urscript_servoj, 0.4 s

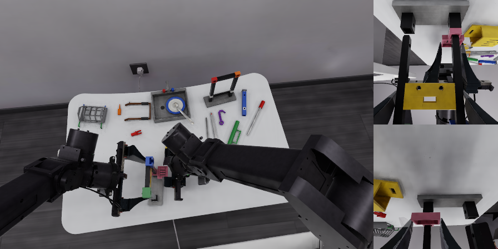R joints 45 117 63 -8 -17 144, 272 40 53, 6 51 -86, -99 12 0, 35. L joints -20 95 45 -21 48 -110, 241 78 134, -8 -76 -64, 99 -11 0, 82. Camera 135 -7 743, 37 -5 -93, -13 -99 0
servoj([0.7809, 2.0505, 1.0954, -0.1404, -0.2911, 2.5181]) # right
rq_move(153) # right
servoj([-0.3428, 1.6538, 0.7808, -0.3686, 0.8308, -1.9240]) # left
rq_move(17) # left

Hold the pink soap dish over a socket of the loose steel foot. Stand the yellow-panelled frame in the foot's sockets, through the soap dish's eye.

servoj([0.7804, 2.0514, 1.0959, -0.1442, -0.2877, 2.5181]) # right
rq_move(255) # right
servoj([-0.3429, 1.6841, 0.7610, -0.3183, 0.8299, -1.9256]) # left
rq_move(135) # left
